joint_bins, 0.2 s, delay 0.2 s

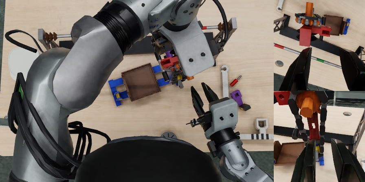R joints 1 -46 43 -14 32 -19 -19, 237 -114 163, 90 34 -26, 33 -94 -8, 19. L joints -126 14 -118 45 -46 -19 -81, 297 -37 275, -10 -1 -99, -45 89 4, 38. Camera 109 20 821, 18 0 -98, 2 -100 0

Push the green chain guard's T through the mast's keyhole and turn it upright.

128 128 128 128 128 128 128 59 129 165 126 95 126 124 137 121
